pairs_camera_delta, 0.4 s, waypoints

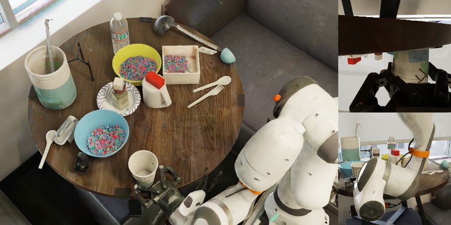R -80 181 1346, -65 -62 43, -76 55 -34, 75. Camera 1284, 1 -54 -84

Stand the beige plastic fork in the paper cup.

position x=-7 y=+8 z=-6 rotation rx=+0.9 ry=-2.1 rz=-0.3 grip=+13
